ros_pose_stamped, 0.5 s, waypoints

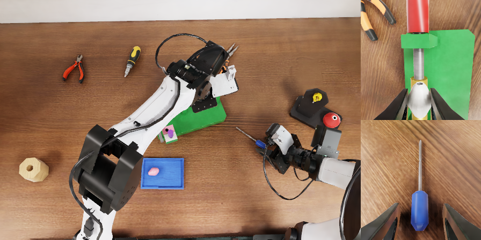R 284 -220 14, 49 56 -67, 75 -66 0, 43. L 409 -34 117, 32 -18 -93, -92 -29 -26, 21. Camera 39 34 883, 36 0 -93, -2 -100 -1
right_pose: {position: {x: 0.2840, y: -0.2195, z: 0.0140}, orientation: {x: -0.833, y: -0.374, z: -0.372, w: 0.169}}
right_gripper: {position: 0.0434}
left_pose: {position: {x: 0.4090, y: -0.0336, z: 0.1173}, orientation: {x: -0.780, y: 0.597, z: -0.184, w: 0.026}}
left_gripper: {position: 0.0211}

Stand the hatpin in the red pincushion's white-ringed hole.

right_pose: {position: {x: 0.2842, y: -0.2189, z: 0.0143}, orientation: {x: -0.831, y: -0.374, z: -0.375, w: 0.170}}
right_gripper: {position: 0.0024}
left_pose: {position: {x: 0.4088, y: -0.0335, z: 0.1172}, orientation: {x: -0.780, y: 0.597, z: -0.184, w: 0.026}}
left_gripper: {position: 0.0075}
